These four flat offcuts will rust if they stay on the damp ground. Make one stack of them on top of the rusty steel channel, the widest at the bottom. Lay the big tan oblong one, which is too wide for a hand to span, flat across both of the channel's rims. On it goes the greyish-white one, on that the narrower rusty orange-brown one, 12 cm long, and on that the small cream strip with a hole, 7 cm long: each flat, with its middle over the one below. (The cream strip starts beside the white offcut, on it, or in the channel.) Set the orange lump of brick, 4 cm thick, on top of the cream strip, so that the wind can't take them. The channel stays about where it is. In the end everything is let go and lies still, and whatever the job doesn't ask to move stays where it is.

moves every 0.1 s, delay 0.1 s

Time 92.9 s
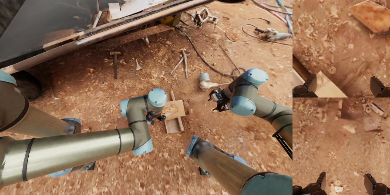C564 R609665312500600500477500597066 L505670292500600500412500547088

L439497469500448500500
L452499476500451499500
L463500481500454499500
L471507486500472499500
L471512485500489500500
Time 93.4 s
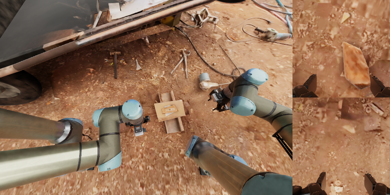C564 R609665312500600500477500597066 L482671280500600500404500472088

L482514491
L493512496
L500507500
L499504500
hold
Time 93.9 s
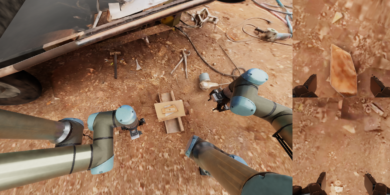C564 R609665312500600500477500597066 L476676277500600500405500468088

hold
L499504500
L499507500
L499515500
L499520500
L499523500
L499521500
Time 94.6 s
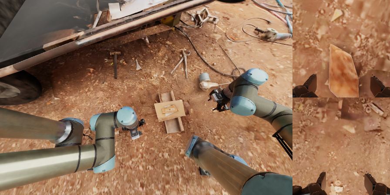C564 R609665312500600500477500597066 L476681277500600500405500468088

L499517500
L499514500
L499509500
L499506500
L499503500
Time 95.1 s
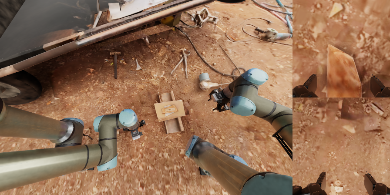C564 R609665312500600500477500597066 L476688277500600500405500468088

hold
hold
hold
hold
L500500500500500500460
L500500500500500500460
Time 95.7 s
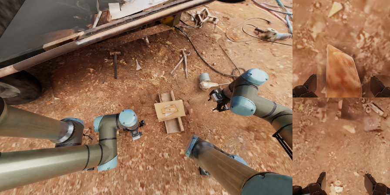C564 R609665312500600500477500597066 L476688277500600500405500468087

L500500500500500500460
L500500501500500500460
L500498500501500500460
L500498500501500499460
L500496500500500499460
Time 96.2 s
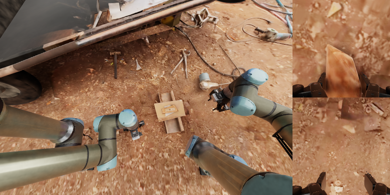C564 R609665312500600500477500597066 L475688277499600500405499468058

L500493500
L501487500
L502481501
L501480501
L501482501
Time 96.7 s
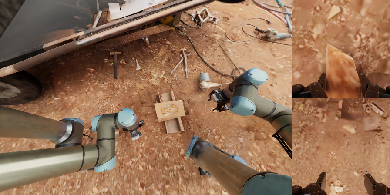C564 R609665312500600500477500597066 L475684277499600500405499468058

L501489500
L502494500
L501498500
L501498500
L501498500
L501498500
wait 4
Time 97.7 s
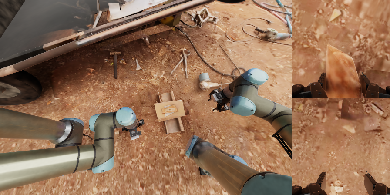C564 R609665312500600500477500597066 L475680277500600500405500468058

L500492500
L500485500
L511471506500501500490
L521462511500503500490
L534470517500522500490
L538485519501540500490
